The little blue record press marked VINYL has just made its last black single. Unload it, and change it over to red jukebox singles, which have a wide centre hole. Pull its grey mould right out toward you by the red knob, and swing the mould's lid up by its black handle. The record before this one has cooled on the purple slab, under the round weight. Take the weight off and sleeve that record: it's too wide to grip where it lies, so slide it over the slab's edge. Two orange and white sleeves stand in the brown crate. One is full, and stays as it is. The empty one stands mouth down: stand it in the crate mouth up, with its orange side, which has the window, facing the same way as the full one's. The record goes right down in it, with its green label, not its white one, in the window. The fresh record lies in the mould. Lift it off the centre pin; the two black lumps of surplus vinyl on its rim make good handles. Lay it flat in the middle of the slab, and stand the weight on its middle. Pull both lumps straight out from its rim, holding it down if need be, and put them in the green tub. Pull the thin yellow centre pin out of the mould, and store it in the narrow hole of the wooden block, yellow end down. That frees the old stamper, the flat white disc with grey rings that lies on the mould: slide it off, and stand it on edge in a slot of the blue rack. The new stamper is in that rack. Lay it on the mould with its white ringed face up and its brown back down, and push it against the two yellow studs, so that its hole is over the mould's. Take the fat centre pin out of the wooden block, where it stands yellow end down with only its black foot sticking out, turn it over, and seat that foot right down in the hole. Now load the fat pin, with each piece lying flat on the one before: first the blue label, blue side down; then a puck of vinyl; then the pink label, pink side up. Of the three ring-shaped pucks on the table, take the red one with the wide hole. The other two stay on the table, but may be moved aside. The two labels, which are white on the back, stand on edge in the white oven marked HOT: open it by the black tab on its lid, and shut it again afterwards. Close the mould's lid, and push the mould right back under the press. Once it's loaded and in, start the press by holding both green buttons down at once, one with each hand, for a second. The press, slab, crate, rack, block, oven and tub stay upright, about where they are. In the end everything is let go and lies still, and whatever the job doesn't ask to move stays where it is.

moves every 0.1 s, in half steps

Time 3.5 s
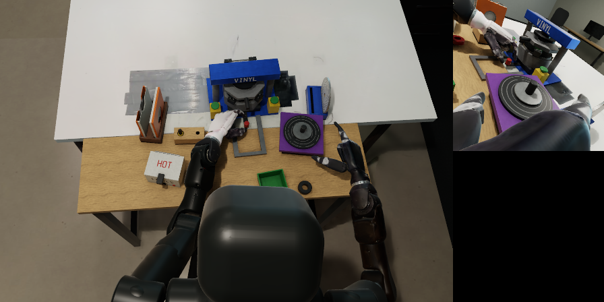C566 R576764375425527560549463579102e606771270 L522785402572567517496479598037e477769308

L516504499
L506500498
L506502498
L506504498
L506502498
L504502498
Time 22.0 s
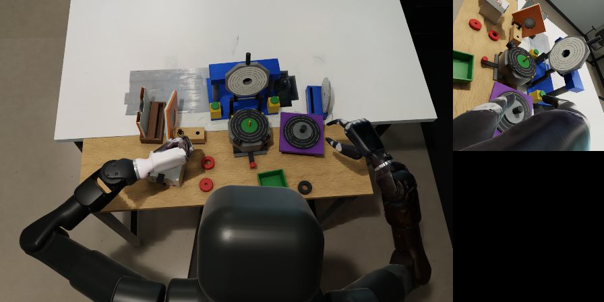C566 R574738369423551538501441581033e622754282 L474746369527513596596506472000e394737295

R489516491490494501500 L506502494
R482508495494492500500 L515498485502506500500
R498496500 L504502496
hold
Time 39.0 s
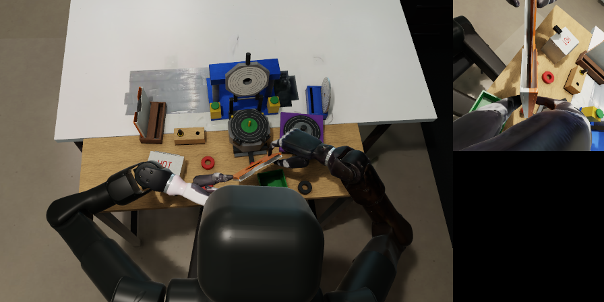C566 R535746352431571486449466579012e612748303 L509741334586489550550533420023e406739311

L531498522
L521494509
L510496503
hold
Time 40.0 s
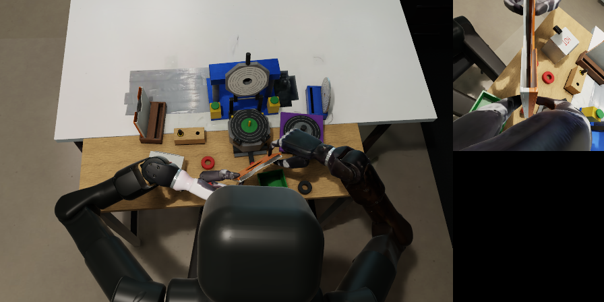C566 R535746352431571486449466579012e612748303 L513740336587488548550534420011e410740314

L500500500500500500494
L500500500500500500494
L500500500500500500494
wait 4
R500500500500500500523
R500500500500500500523
R500500500500500500511
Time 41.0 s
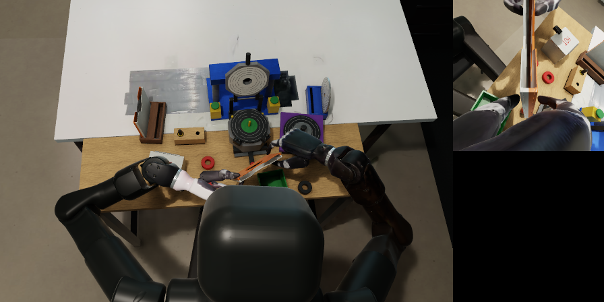C566 R535746352431571486449466579022e612748303 L513740336587488548550534420011e410740314

hold
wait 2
R510488501
R520478503
R528472506
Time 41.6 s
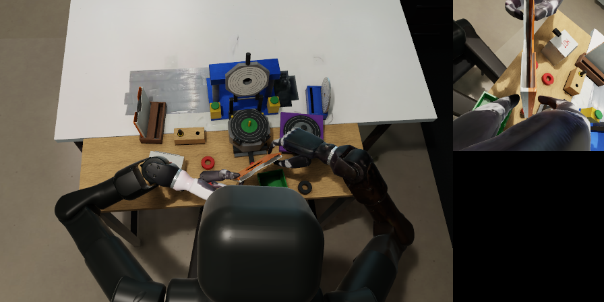C566 R536744352430570485449466579022e613747303 L513740336587488548550534420011e410740314

R532470508
R534470508
R534470508e532462498 Le494486502
R563478519512518503500e548480463 L465498528496486494494e471486480
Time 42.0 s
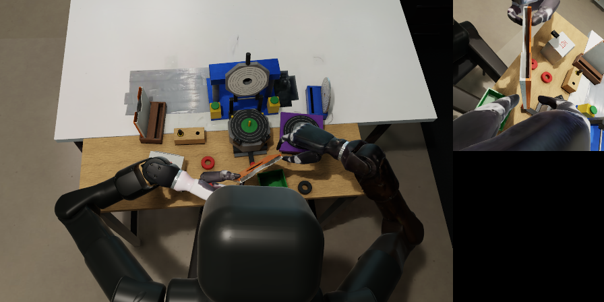C566 R541739352430570485449467579022e616743303 L513741336587489548549534420011e410739314

R596486531524534505500 L431492556493472490494
R614500528524542505500 L410498573491462488494
R613510522520542507500 L410506569491464488494
R611512520521540509500 L410510569491464488494
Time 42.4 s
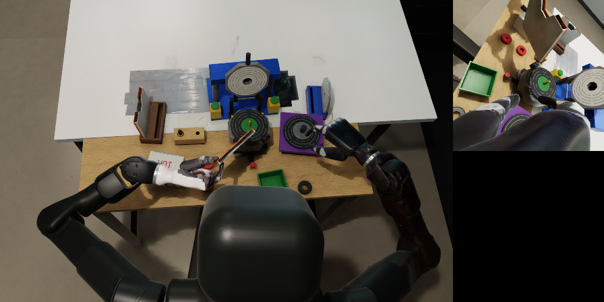C566 R561734361426564520476446581022e625745289 L497739349572484567569526432011e401738305

R611514520522540507500 L410510569491464488494
R609514520520542507500 L409512567491464488494
R605514520521540509500 L411516567491464486494
R603512520521540511500e479548445 L411520567491464486494
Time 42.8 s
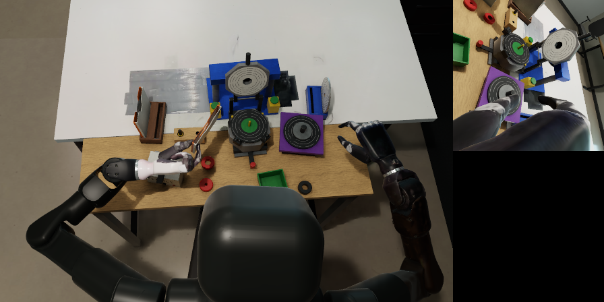C566 R582732367433553552501430572022e626752276 L481741363552483583585516450011e396739297

R603514522521540511500e470552456 L411522567489464489494
R599510523523538513500 L411522567491464488494e502534472
R597510523523538513500 L413522567493466488494e511542475
R597508525523538513500 L417532565491466486494
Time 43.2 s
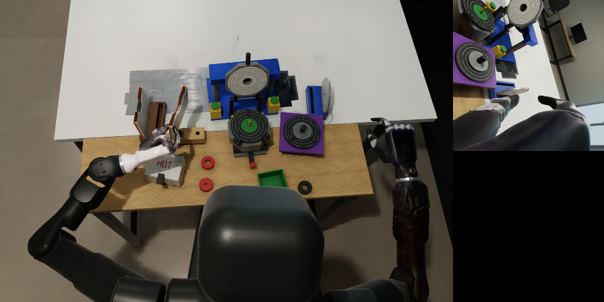C566 R603731373448536577524419554022e620759270 L464745376529484594596507471011e397744293

R595506525525538513500 L419538562489466487494
R557506515515522509500 L419534562491466486493
R514510505502506506500 L421532562493466486493
L454534539495480490493e528540500
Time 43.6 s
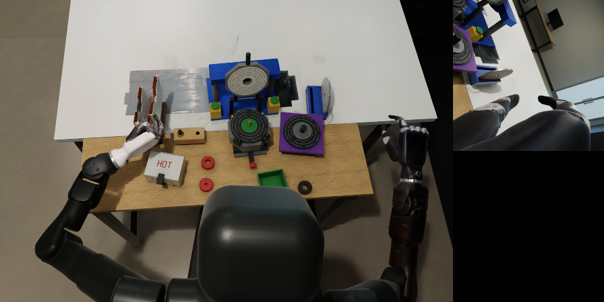C566 R612732376457527586535417543023e616763271 L450751387508488599600499492011e399748293

L485538513500494496493e532544496
L502536500
L500530498
L498512498
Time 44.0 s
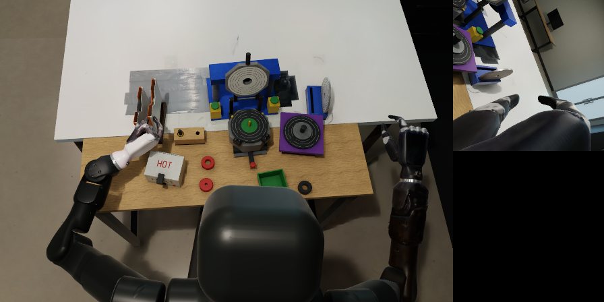C566 R612732376457527586535417543023e616763271 L448758389505489599600497494011e404754292

Le508510498
Le506508498
hold
hold
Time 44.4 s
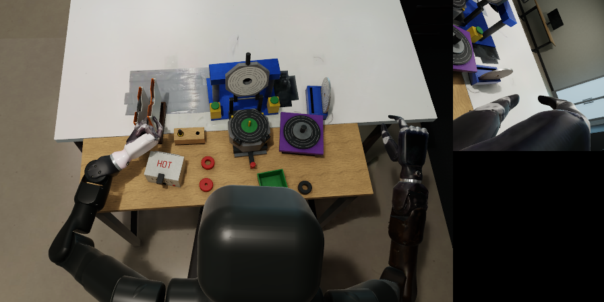C566 R612732376457527586535417543023e616763271 L448758389505488599600497495011e405755292

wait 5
L500506498
L500510498502502498493
L500514496
L500514496504502498493e522526495
L500512496e524528495
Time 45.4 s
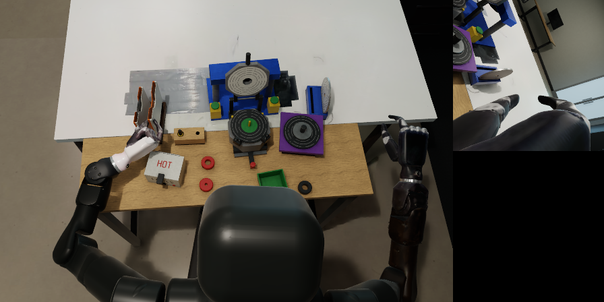C566 R612732376457527586535417543023e616763271 L448760388507486599600497492011e406757291

L498512498504500496493
L498512498
L498512500
L500510500
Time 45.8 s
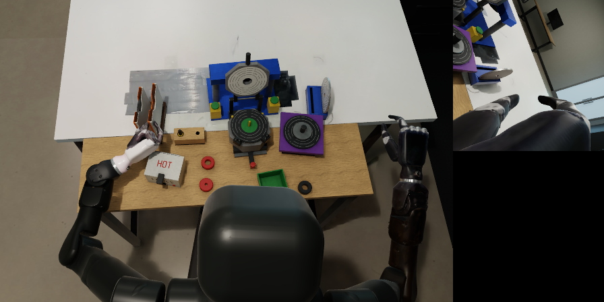C566 R612732376457527586535417543023e616763271 L448763388507485599600495492011e409760291

L500510500
L500508496e512514495
L500506494500500502493e510514491
L500504492498500500493
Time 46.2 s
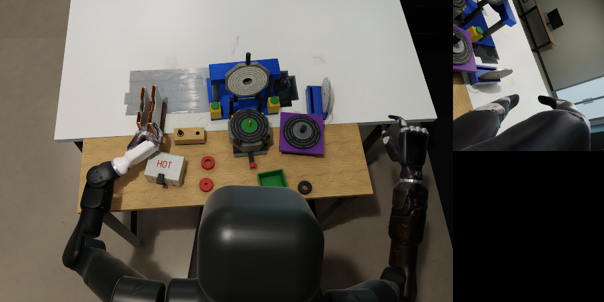C566 R612732376457527586535417543023e616763271 L447765387507485599600496493011e410762291

L500504492496500500493
L500504500492500500493
L500504506490500501493
L501504510488500501493
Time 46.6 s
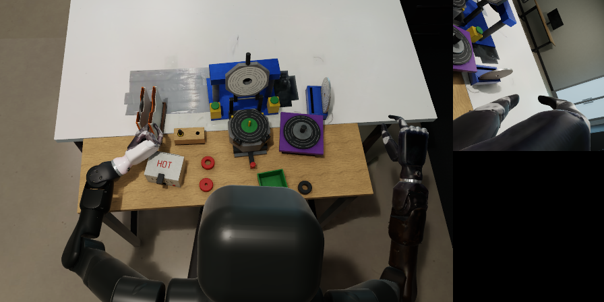C566 R612732376457527586535417543023e616763271 L447766388506490599600495493011e410762290

L501506510488500501493
L502508506492502502493
L500510504
L500514502
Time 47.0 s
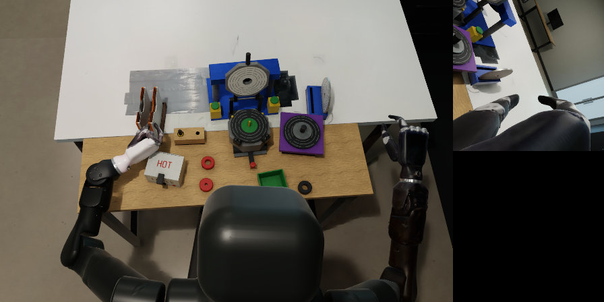C566 R612732376457527586535417543023e616763271 L447767388507495600600496493011e410761291

L502516502
L500516502
L500514502
L502510502
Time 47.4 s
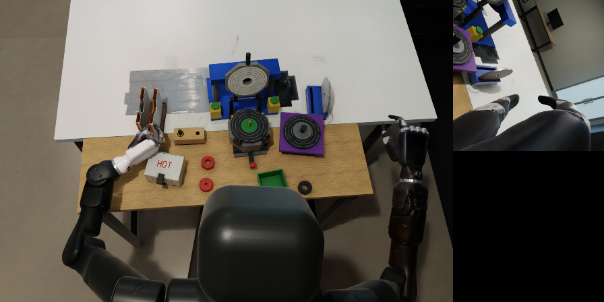C566 R612732376457527586535417543023e616763271 L447769388507494600600496493011e410761291

L500500500
hold
hold
hold
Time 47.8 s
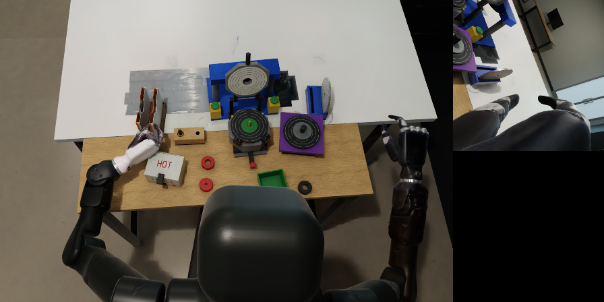C566 R612732376457527586535417543023e616763271 L447769389507495600600496493011e410761291

hold
R500500500500500500512 L500502500500500500523
R500500500500500500512 L500502500502500500523
R500500500500500500507 L500502500502500500512
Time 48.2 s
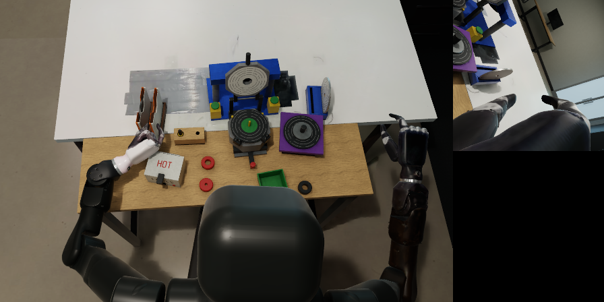C566 R612732376457527586535417543031e616763271 L447769388507495600600496493022e410761291

hold
hold
hold
hold
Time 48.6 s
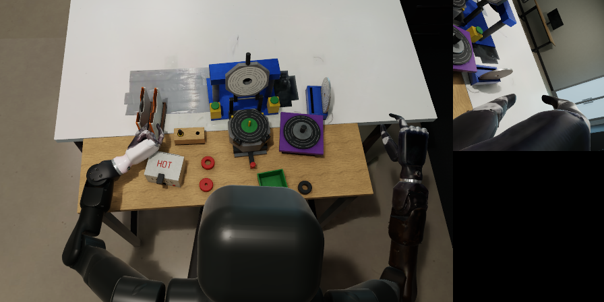C566 R612732376457527586535417543031e616763271 L447769389507494600600496493023e410761291

R470524510482490501500 L501500486
R443550521464480502500 L498500470
R427556526458474502500 L496504460
R429546528460476502500 L490506460
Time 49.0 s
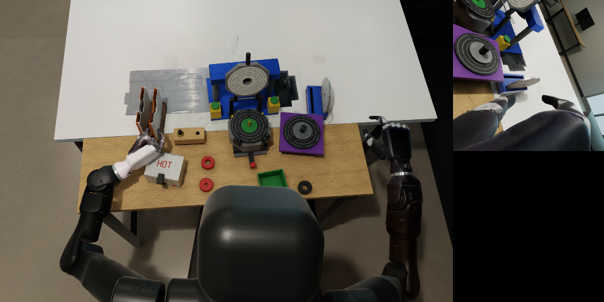C566 R603742378448543574530428563031e617761274 L448769384508494599600496492023e409762288

R430544530458476502500 L480490459489498479500
R428544530458476502500 L472476457480496459500
R430542532460476502500e482478575 L468472460475494453500
R430542532460474504500e472478580 L470474462475494453500
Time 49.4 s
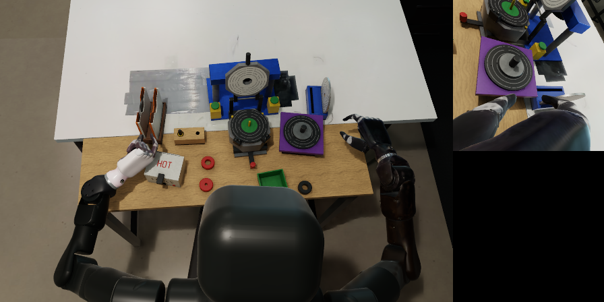C566 R588756382436563544517456588031e617756287 L444763376505505600594466497023e406763278

R424540534462474506500 L470474466477496453500
R418542534460474504500 L470474470477496453500
R420542534460474504500 L471474476475496453500
R418540536460474506500 L473472479475496451500
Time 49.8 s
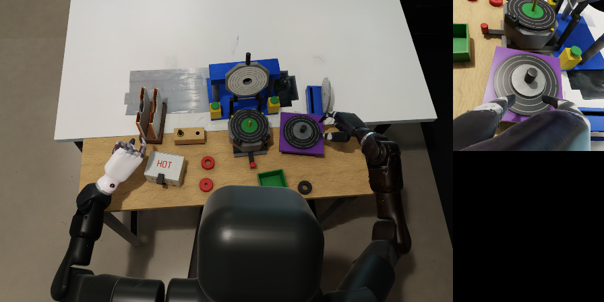C566 R576766386430570516504482598031e612751300 L440757371506518598579439506023e405764271

R445516527478484505500 L471470486477496451500
R473490515494494502500 L473470489477496453500
R490488505 L476470493477496453500e491494482
R498496500 L478468497477496451500e489492487
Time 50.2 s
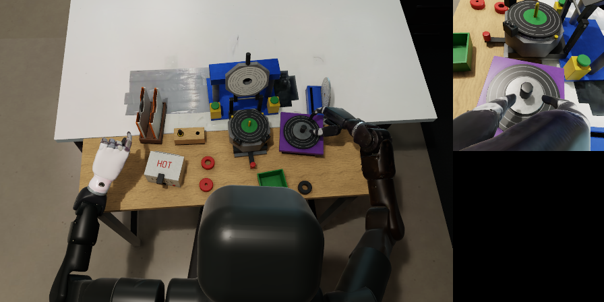C566 R569768389429570504497491600031e607747307 L435750370512531594551417521023e405765267

L476470503477498453500
L474466507479496453500
L473464513479496453500
L477460517481496453500
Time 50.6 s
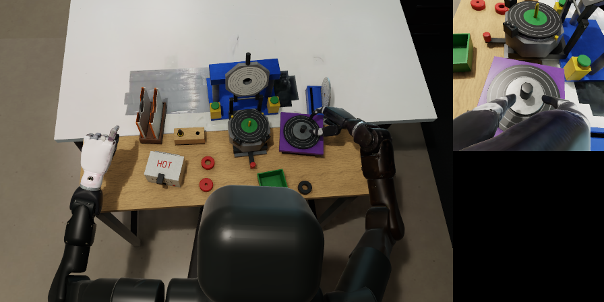C566 R569768389428570504497492600031e607747308 L429743372523542588515409540023e405764267

L475460523481496453500
L477456527481496451500
L476454533481496451500
L478452537483496451500
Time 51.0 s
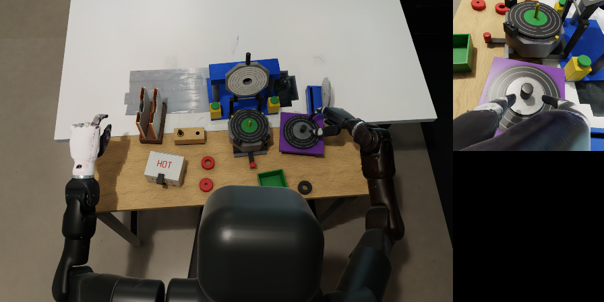C566 R569768389428570504497492600031e607747308 L423737378536546582481418554023e406764272

L489464525493498472500
L500476508502502492500
L504490500
L502496500
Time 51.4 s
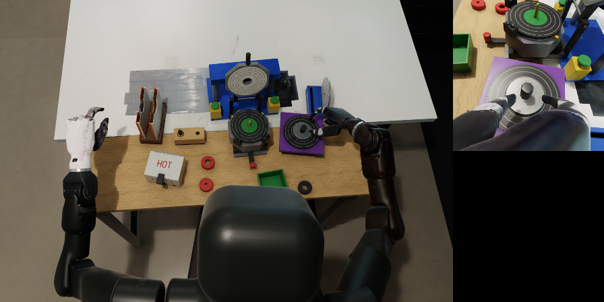C566 R569768389428570503497492600031e607747308 L422733380539544581474421555023e406764276

hold
L502496500
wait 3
R490512501
R480522499
R474530499
R470534500
R478524499
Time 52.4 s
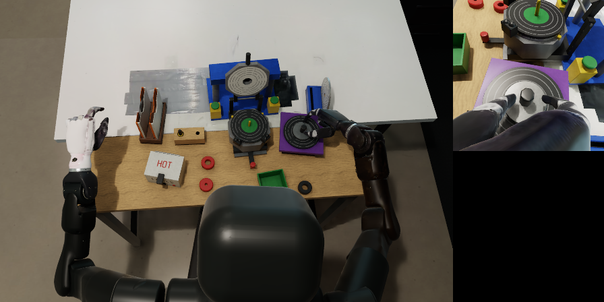C566 R566772389428570504497492600031e605749308 L422733380539544581474421555023e406764276

R490512499
R498504500
hold
R500504502
R500504502
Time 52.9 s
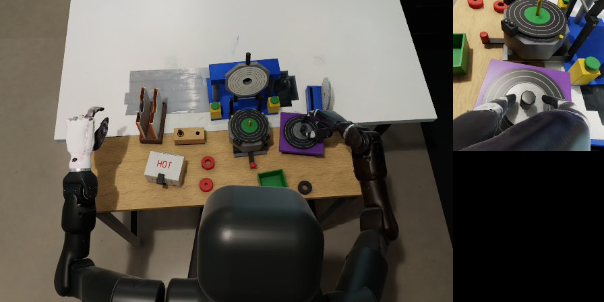C566 R564773389428570503497492600031e604750307 L422733380539544581474421555023e406764276

hold
hold
hold
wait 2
R502500500502500500465
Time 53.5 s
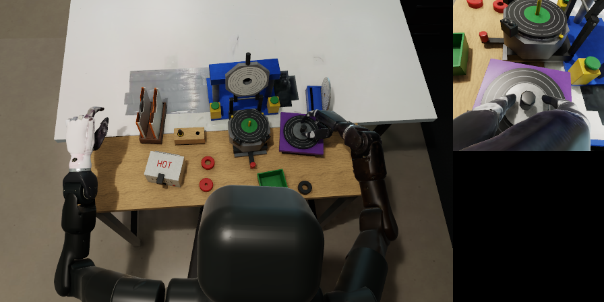C566 R564773389428570503497492600031e604750307 L422733380539544581474421555023e406764276

R500500500502500500465
R500502498500500500488
R500502498500500500488
R500502500500500500488
R500500500
hold
R500488500
R500478500
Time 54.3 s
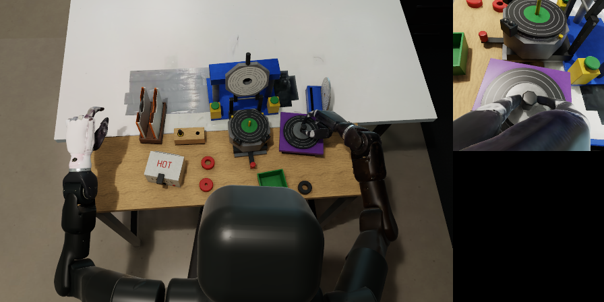C566 R564773388428570503497492600017e604750307 L422733380539544581474421555023e406764276

R500464500
R502452502
R523418511
R541390516
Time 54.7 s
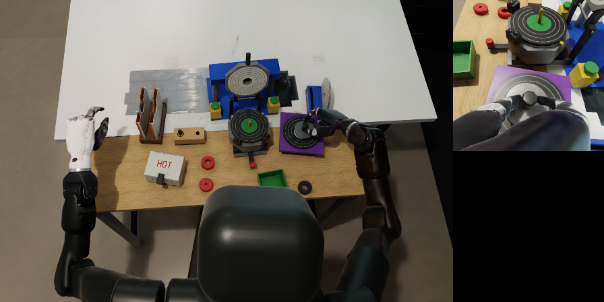C566 R566766387428570501496495600017e606747309 L422733380539544581474421555023e406764276

R565382525506506500490
R580388530506510500490
R592442529506516500490
R600492529506522500490
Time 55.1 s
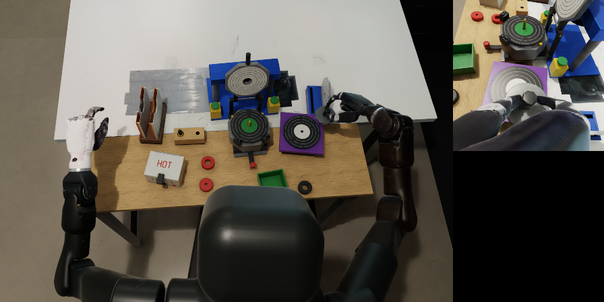C566 R578752392429570506502493600017e611737312 L422733380539544581474421555023e406764276

R585548519502526500490
R571582512500528500490e512528469
R554602505498526502490e502540468
R546610502496526502490
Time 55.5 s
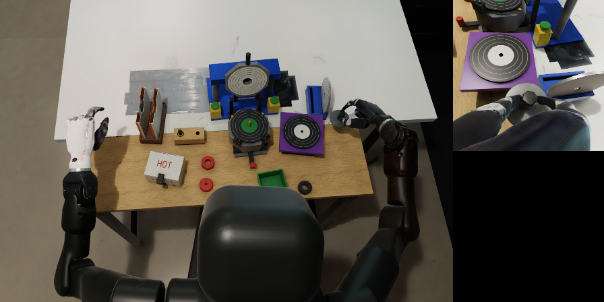C566 R594767396432570522523491597017e613742306 L422733380539544581474421555023e406764276

R538612504498526502490
R528612504498526502490
R510576499498514502490
R496542498
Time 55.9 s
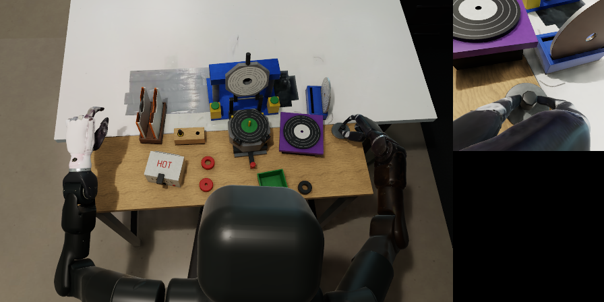C566 R599787396436571530536493593018e610750303 L422733380539544581474421555023e406764276

R494516504
R498512506
R498508504
R498506504
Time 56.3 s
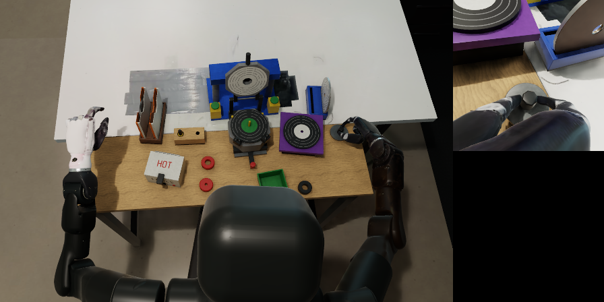C566 R599790396436570530536493593018e609751303 L422733380539544581474421555023e406764276

R498504504
R498506504
R498506504
R498504502
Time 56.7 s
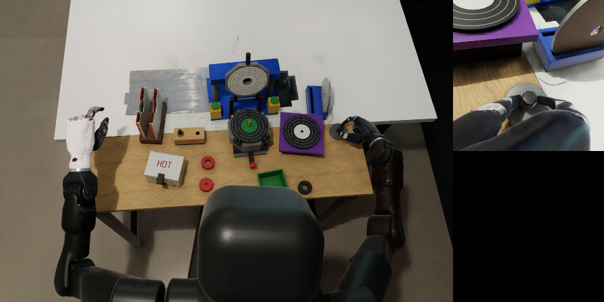C566 R599790397435570531536491593018e608751303 L422733380539544581474421555023e406764276

hold
hold
R498502500500500500526
R498502500500500500526
R498500500500500500515
